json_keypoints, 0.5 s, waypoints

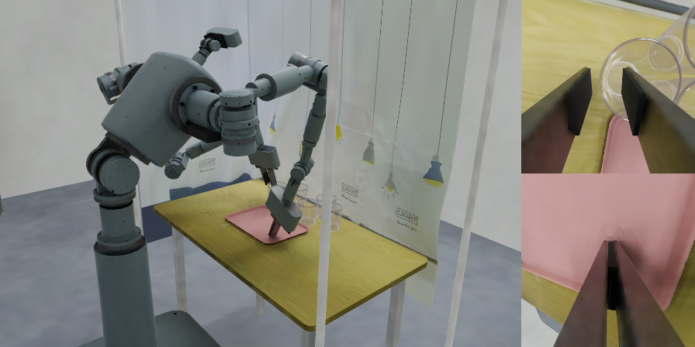R 358 -63 20, 0 43 -90, 0 -90 -43, 0. L 554 215 93, 30 -2 -95, 18 -98 8, 30. Camera -658 -1383 865, 55 76 -34, 81 -59 0
{"right": {"points": [358.0, -114.7, 127.6, 357.5, -53.5, 23.9, 357.6, -71.6, 15.2]}, "left": {"points": [517.9, 217.0, 207.6, 558.7, 190.0, 95.2, 549.9, 239.5, 91.4]}}

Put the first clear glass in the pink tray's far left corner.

{"right": {"points": [358.1, -114.8, 126.7, 357.6, -53.6, 23.0, 357.6, -71.6, 14.3]}, "left": {"points": [521.3, 217.4, 193.4, 559.1, 205.4, 79.7, 555.5, 225.1, 78.2]}}
